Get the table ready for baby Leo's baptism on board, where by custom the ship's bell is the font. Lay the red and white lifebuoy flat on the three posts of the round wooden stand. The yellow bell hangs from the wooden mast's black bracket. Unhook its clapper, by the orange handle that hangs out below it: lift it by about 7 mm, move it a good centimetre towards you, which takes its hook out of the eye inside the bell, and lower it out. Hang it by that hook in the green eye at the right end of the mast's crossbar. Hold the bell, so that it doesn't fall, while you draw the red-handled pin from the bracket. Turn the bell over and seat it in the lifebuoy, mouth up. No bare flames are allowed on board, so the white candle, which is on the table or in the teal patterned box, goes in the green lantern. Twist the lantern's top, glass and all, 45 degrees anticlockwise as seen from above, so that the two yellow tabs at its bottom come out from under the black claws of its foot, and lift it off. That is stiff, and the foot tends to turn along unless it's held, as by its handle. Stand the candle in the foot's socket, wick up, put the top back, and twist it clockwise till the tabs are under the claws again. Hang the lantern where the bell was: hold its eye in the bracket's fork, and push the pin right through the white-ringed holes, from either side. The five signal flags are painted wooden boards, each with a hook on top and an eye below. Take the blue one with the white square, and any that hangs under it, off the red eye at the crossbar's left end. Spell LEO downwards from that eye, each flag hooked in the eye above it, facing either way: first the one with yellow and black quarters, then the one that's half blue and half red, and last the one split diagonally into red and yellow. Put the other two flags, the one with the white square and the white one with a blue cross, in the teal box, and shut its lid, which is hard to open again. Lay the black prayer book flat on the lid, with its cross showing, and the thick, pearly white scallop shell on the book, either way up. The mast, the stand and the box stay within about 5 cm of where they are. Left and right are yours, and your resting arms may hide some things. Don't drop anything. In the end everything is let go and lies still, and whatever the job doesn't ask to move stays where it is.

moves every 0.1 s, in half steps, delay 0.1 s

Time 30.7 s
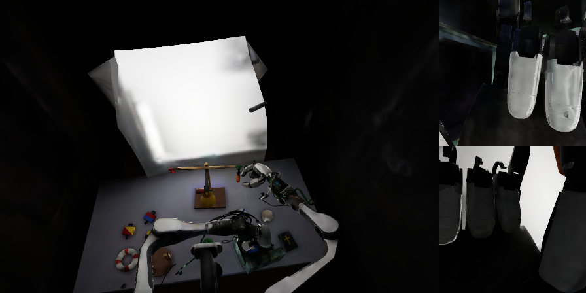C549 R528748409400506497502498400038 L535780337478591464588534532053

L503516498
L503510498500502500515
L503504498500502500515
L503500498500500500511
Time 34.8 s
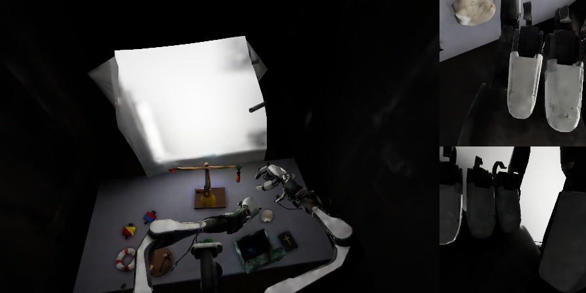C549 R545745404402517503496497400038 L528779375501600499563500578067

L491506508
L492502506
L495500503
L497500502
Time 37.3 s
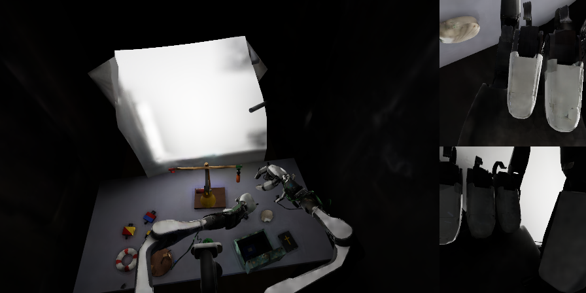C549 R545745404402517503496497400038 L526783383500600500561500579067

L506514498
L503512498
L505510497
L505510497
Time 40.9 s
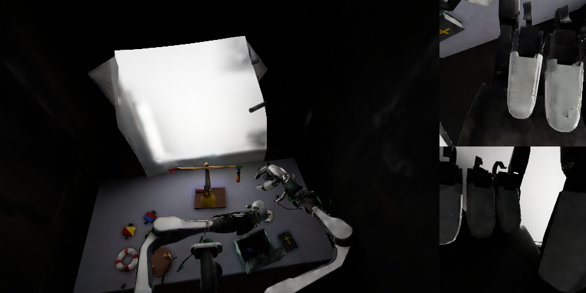C549 R545745404402517503496497400038 L536769363491599492570512570053

L507480428491514511490
L502496427489514512490
L496510426487514513490
L495516427487514513490
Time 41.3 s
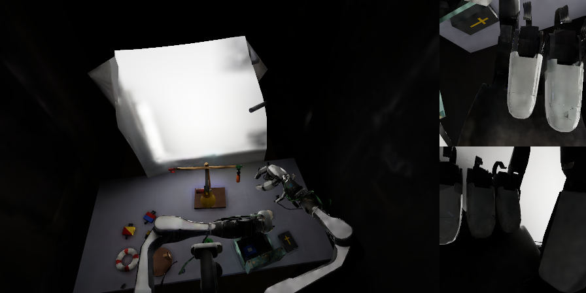C549 R545745404402517503496497400038 L536767349482597485575523562053

L496528440491514511490
L497536456492510510490
L498534468494506506490
L502530484
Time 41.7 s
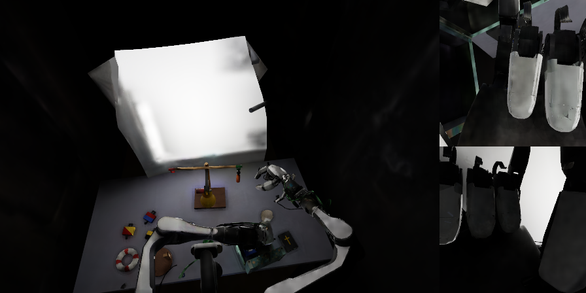C549 R545745404402517503496497400038 L535771339474595481577532555053

L502528496
L503526501
L503522501
L503514501
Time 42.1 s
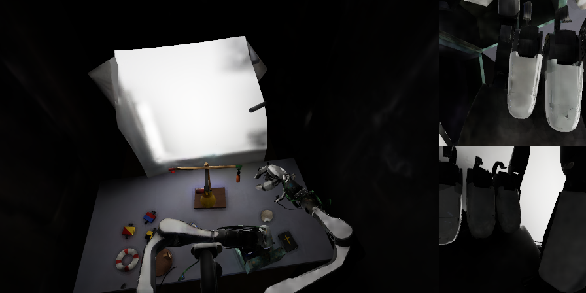C549 R545745404402517503496497400038 L535777338473594481577534554053

L504514499
L503514498
L503516498
L502516499
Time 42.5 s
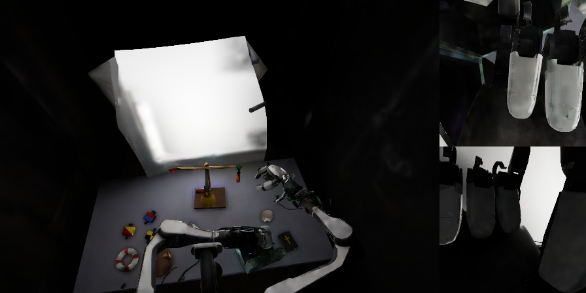C549 R545745404402517503496497400038 L535779339473594481577533554053

L502510499500500500515
L503504501500500500515
L504500499500500500511
L503500498500500500507
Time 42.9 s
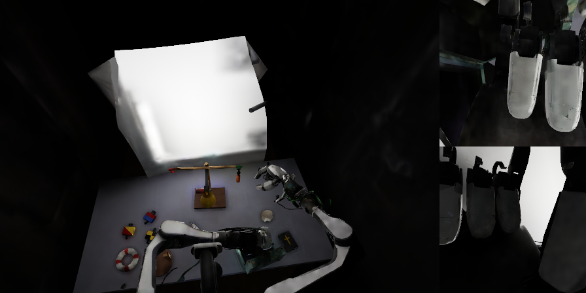C549 R545745404402517503496497400038 L535781338472594481577534554055

L503500498500500500506
L502500499500500500505
L502500499499500498505
hold
hold
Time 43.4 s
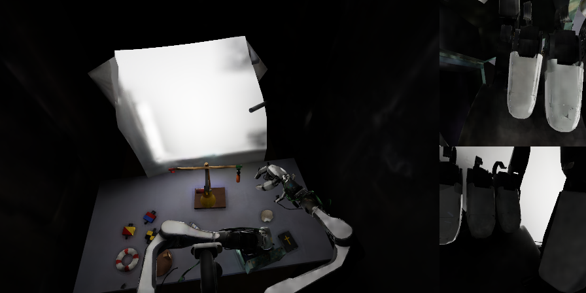C549 R545745404402517503496497400038 L535781338473594481577534554057

hold
hold
L498480501
L497460502503500501500
L498448504
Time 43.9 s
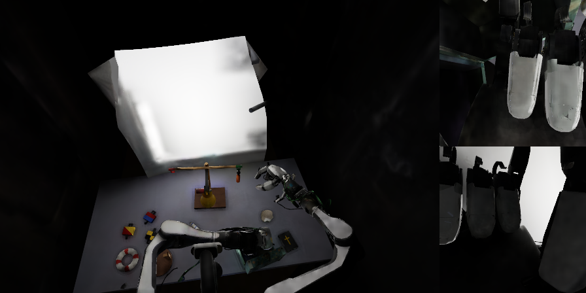C549 R545745404402517503496497400038 L535780338473594480577534554057

L501446504
L491456504500498500500
L479466504502494499500
L454470507503484501500
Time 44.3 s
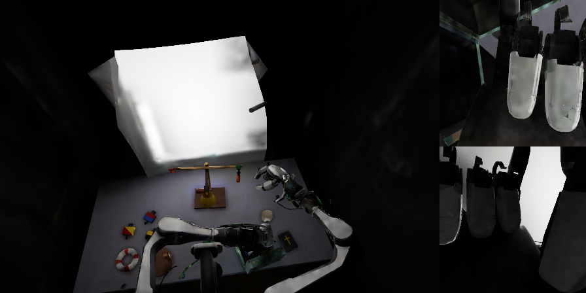C549 R545745404402517503496497400038 L535771338473594481577533554057

L432470507503480501500
L430472510506480501500
L427472513507480500496
L423474510506478501500
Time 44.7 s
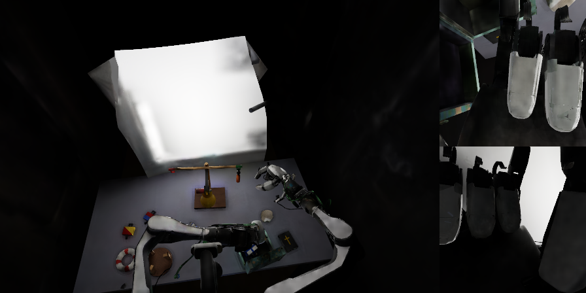C549 R545745404402517503496497400038 L525766338476595479570532565057

L420474510504478499500
L418476511506476501500
L417476509507476500500
L419478508506476501500
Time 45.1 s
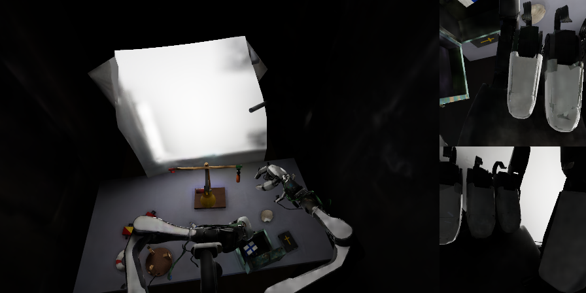C549 R545745404402517503496497400038 L513762339480595478561530574057

L416480508506476501500
L416482508507476500500
L416484508506476498500
L415488506504476499495
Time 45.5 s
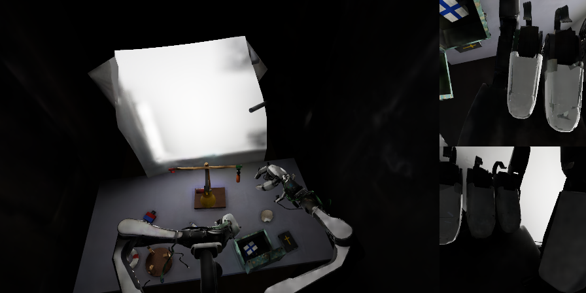C549 R545745404402517503496497400038 L497758340484596479547526584057

L414492504506474501495
L413496503506474501500
L413500500506474501500
L411504499506474501500
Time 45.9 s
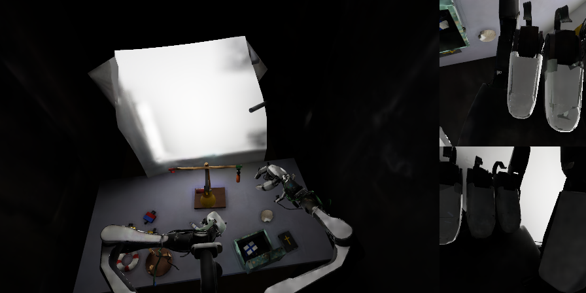C549 R545745404402517503496497400038 L483756340488597480533523592054

L413504500506474501500
L412506498506474501494
L411508497506474501494
L415510494506474501500
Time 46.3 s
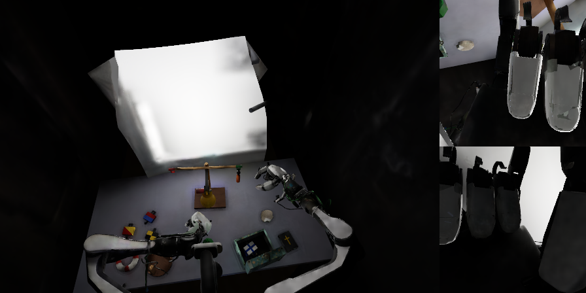C549 R545745404402517503496497400038 L470757340492598482520519596053

L415512494504474502500
L415512494504474502500
L416512493504474502500
L413514493504474502500
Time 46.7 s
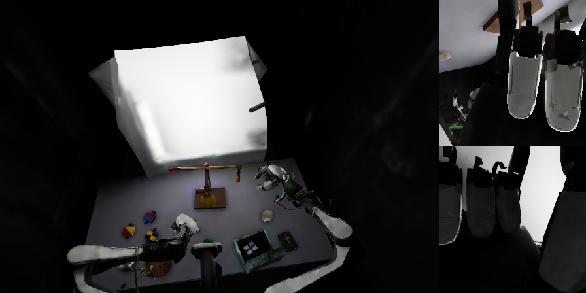C549 R545745404402517503496497400038 L456759339495599484503516599049

L414514490504474502500
L414514490505476504500
L415514492505476504500
L413516493503474505500
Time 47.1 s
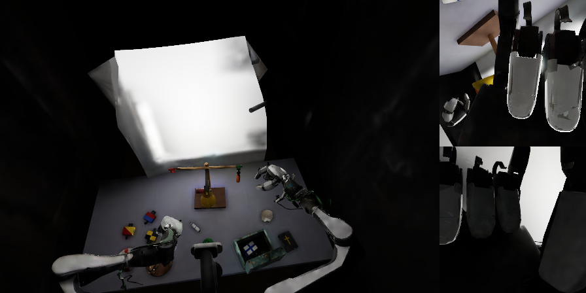C549 R545745404402517503496497400038 L442761338498599487486513598049

L411516492503474505500
L439508495502484503500
L441510494501484504500
L433514494504480502500
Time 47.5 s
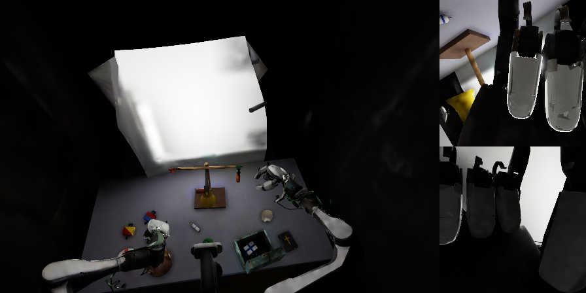C549 R545745404402517503496497400038 L427764337498599489471510595049

L422520492503478505500
L411520489502476506500
L413522493503476505500
L418522492503478505500
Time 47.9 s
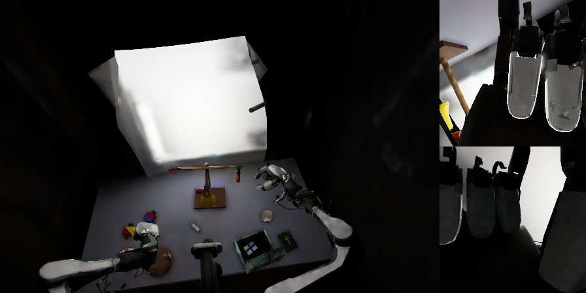C549 R545745404402517503496497400038 L415768335501600492456507590049

L418526492502480506500
L421530493501478504500
L423532493501480504500
L426532497501480504500
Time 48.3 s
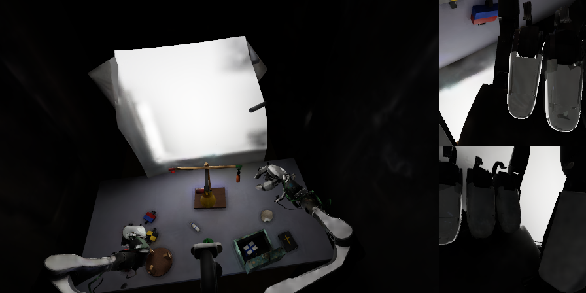C549 R545745404402517503496497400038 L401773335501600496443504582049

L436530494499484503500
L446526495501486502500
L456522496501490502500
L469516497499494503500
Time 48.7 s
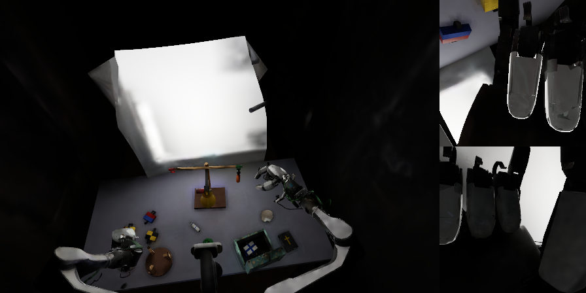C549 R545745404402517503496497400038 L390778334501600498433502574049

L476514497499494503500
L482514498500494500500
L482512498500496500500
L482510498501496502500
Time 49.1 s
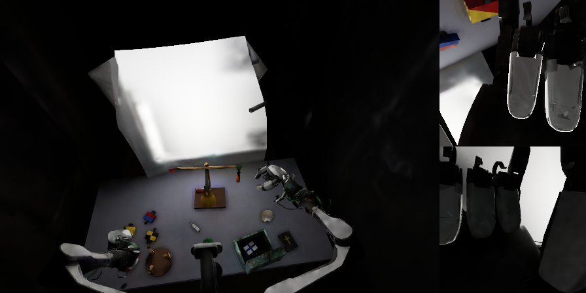C549 R545745404402517503496497400038 L385781334501600499430501571049

L484510498
L486510497500496500500
L486510497
L489506498498496501500
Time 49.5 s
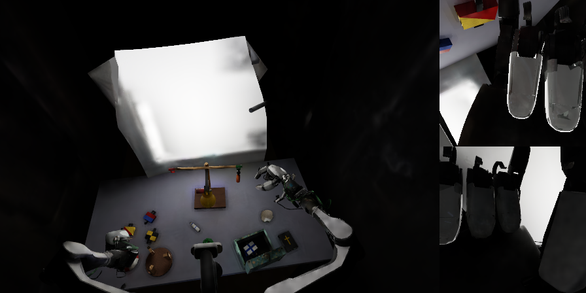C549 R545745404402517503496497400038 L383782334501600500428500570049

L494504499
hold
hold
hold
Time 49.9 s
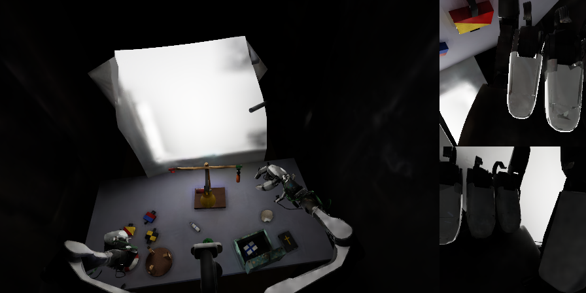C549 R545745404402517503496497400038 L381783333500600499427501569049

hold
L500508500
L498514501
L498524501501500502500
L500532500
L502530499
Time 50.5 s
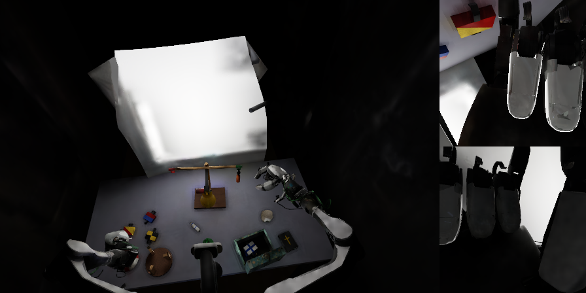C549 R545745404402517503496497400038 L381785334500600500427500568049

L503528498
L502516499500502500460
L499506498500502500460
L496502501501502502465
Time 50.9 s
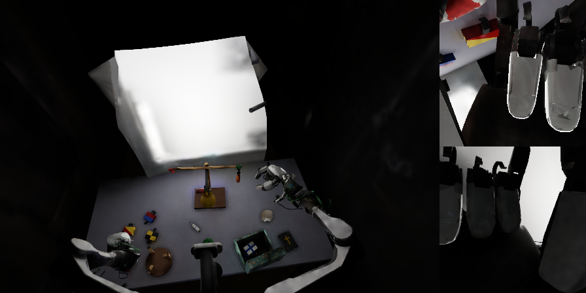C549 R545745404402517503496497400038 L382789334501600500427501568037

L496498501501500502481
L497498499501500502481
L497498499501500502481
L500490500
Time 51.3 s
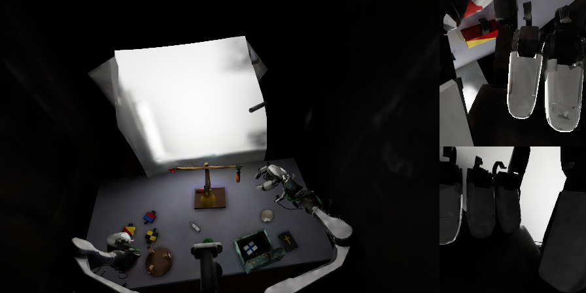C549 R545745404402517503496497400038 L382789334500600500427500569024

L502482499500500500490
L502468499
L497456502
L493466504
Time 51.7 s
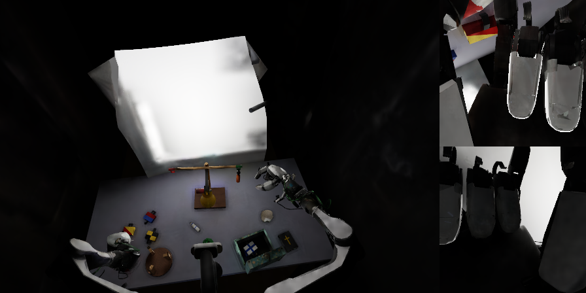C549 R545745404402517503496497400038 L383787333501600499428501569024

L493480504
L496492501
L497496499
L498496501
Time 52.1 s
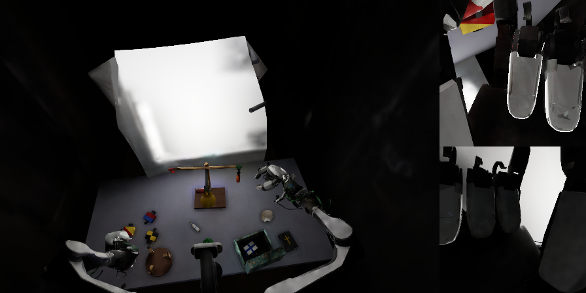C549 R545745404402517503496497400038 L382784334500600500427500569024

L497496502
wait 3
L508482504499508506490
L518464509499516510490
L540438509503522508490
L554420505503526508490
L568416498505528504490
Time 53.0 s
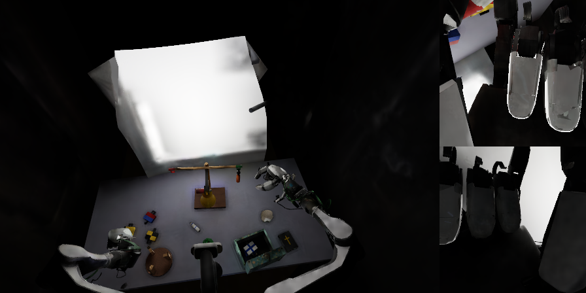C549 R545745404402517503496497400038 L387776334494600498436497577024

L579420496506528498490
L581442492504524495490
L579462496503520493490
L571476498503518493490
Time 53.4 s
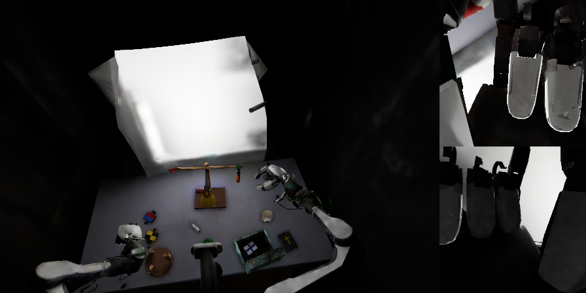C549 R545745404402517503496497400038 L401763333493600501451496587024

L570492501502518492490
L565504500497516492490
L559510502497516495490
L554510502498514494490
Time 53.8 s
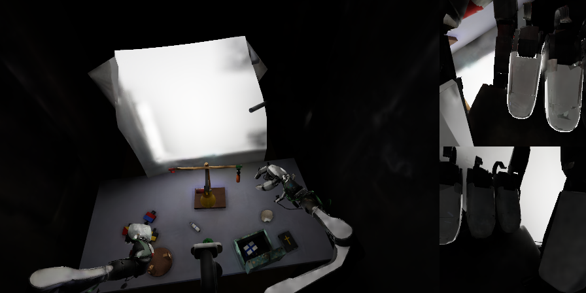C549 R545745404402517503496497400038 L412761333496600501461497592024

L542510501498510494490
L533510502499508496490
L526510502498508497490
L524508501498508497490
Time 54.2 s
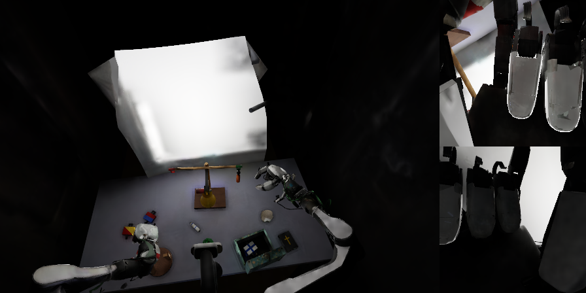C549 R545745404402517503496497400038 L418763334499600501466499594024

L522508500498506497490
L520508501
L522508500499506498490
L522508500499506498490
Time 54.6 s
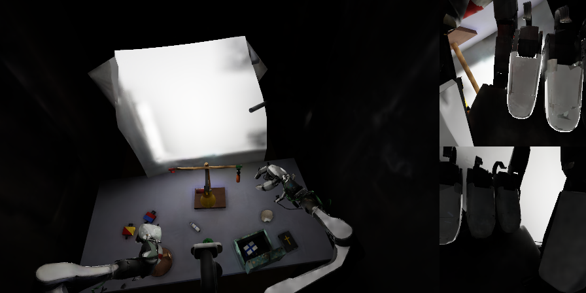C549 R545745404402517503496497400038 L421764334500600500469500595024

L516506502
L510504501
L506502501
hold
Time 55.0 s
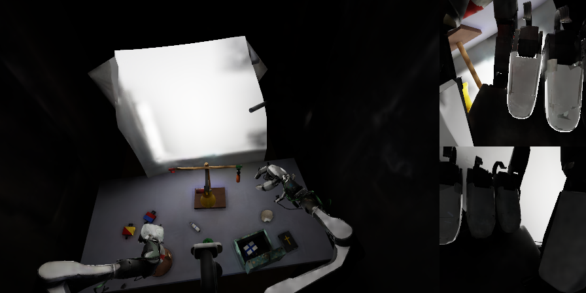C549 R545745404402517503496497400038 L423765334501600499471501596024

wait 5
L500508500
L497516499
L496514498
L494514499
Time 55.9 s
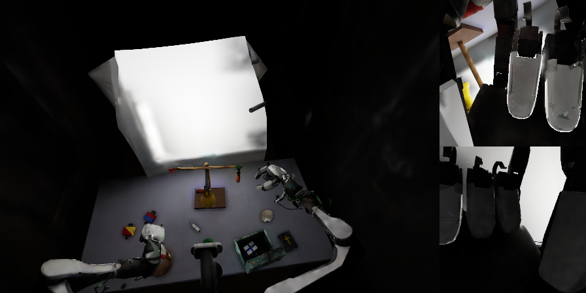C549 R545745404402517503496497400038 L424766334501600499472501596024

L497514499
L497516499499502503490
L499516498
L499514498
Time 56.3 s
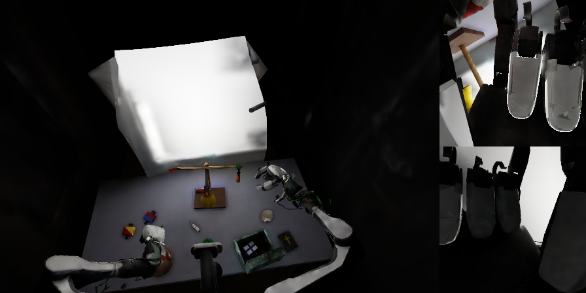C549 R545745404402517503496497400038 L424769334500600499472501596024

L499514498
L497510499500498500525
L497506499500498500525
L498502501500500500521
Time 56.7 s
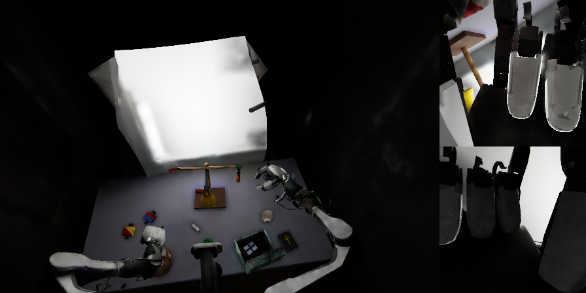C549 R545745404402517503496497400038 L424771334500600499472501596027

L499502498498500501512
L499500498498500501508
L500500500500500500506
L500502500500500500505
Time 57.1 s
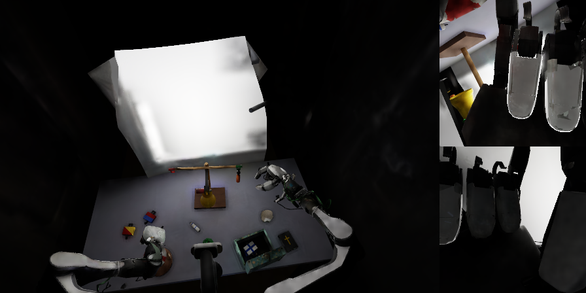C549 R545745404402517503496497400038 L424771334500600499472501596037

L499500498500500500505
L500500500500500500505
L500500500500500500505
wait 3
R495500482497496492506 L500474500
R489502462494494484506 L502448499
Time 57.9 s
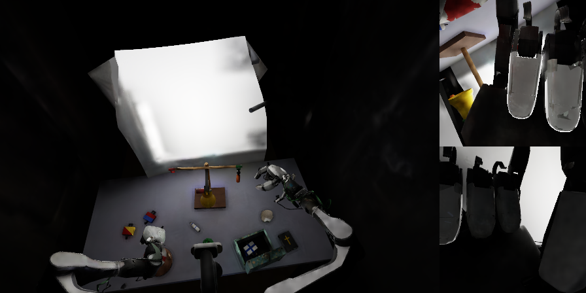C549 R545746404402518503496496400038 L424771334500600499472501596038

R482500440492492477510 L500448500502496496500
R482496430491490475509 L494464499501492494500
R486494442492492481508 L492482496499492496500
R488494443491494479510 L488490489497484492500
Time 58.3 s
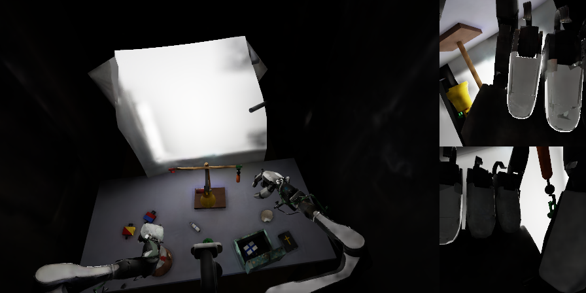C549 R541748393406533494503491400042 L423763333501600498470502595038

R485496433491494475510 L481492482493478490500
R486492442493496478508 L479492483494478492500
R482490440492496481511 L478492486496478493500
R483492432493494478510 L477496484494474492500
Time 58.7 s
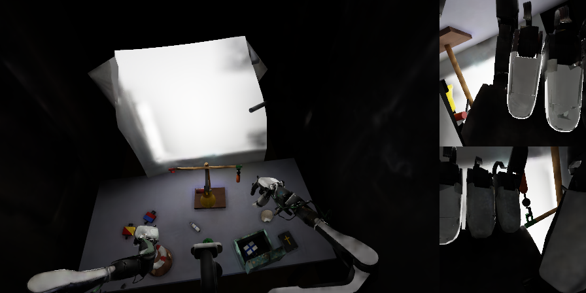C549 R539748382413548488504484401048 L421763330507600494459508591038

R484492429491494479509 L478498481493474490500
R483492427494494480511 L476496482494476492500
R486494425494494480509 L478496481494476492500
R486494421494494477508 L479498480495474489500
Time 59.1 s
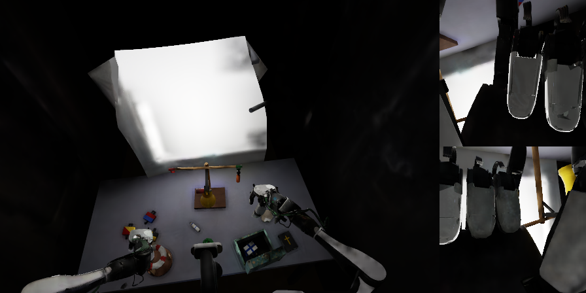C549 R536747369422560482506479402054 L417763326515598491446516582038

R490494449496498486506 L485498488497484492500
R492494448497496488505 L487500487497484495500
R494494437496494483505 L489502483493480493500
R498496425496494479505 L488504479492476491500
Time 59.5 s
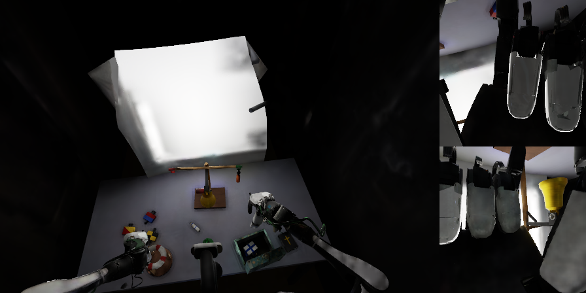C549 R535747357430568478506475403056 L415763322522597489437522574038

R492494448498496489505 L488500489497484495500
R493494447499496488500 L487502487497484495500
R498494436499496484500 L488504482494480492500
R500496423496494479500 L487506477491476489500
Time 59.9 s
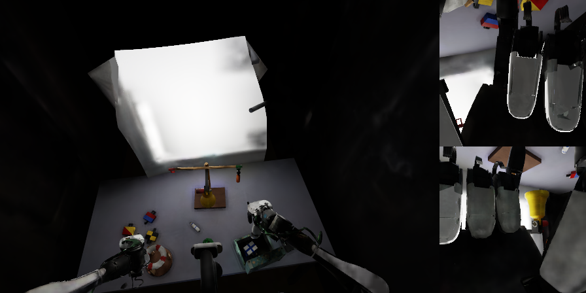C549 R534746347437573475506472404057 L414763320527596489431527567038

R493496447497494488500 L490502485494484494500
R497494449499494488500 L492502488495484496500
R501494444498494487500 L496504486494482494500
R503496440498496487500 L494506484493482493500
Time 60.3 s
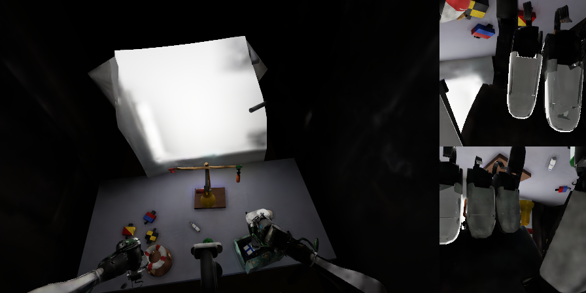C549 R534745336446579471506470405057 L413764316533593488425534557038

R499496448498496489500 L495504489496486493500
R499498467500498493500 L493502493498490497500
R501498476501498494500 L496502493498490497500
R502498477500498493500 L499502491495488496500
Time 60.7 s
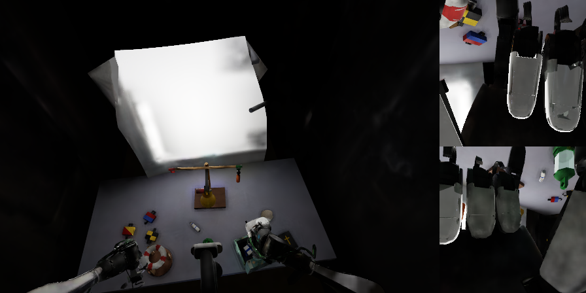C549 R535745326454583469506468406057 L412765314539591488421540547038

R500498478 L499502491495488496500
R499498481499498496500 L498502494497490495500
R499498484 L498502494498492497500
R499498484501498497500 L498502494498492497500
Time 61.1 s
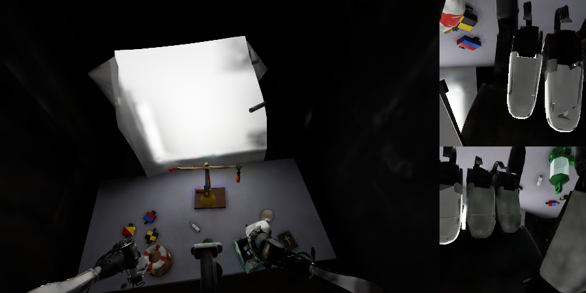C549 R536745322457585468505467406057 L413766312542590489419543540038

R499498484498498497500 L498502494496492498500
R499498484 L497502495496492498500
R497498492
hold
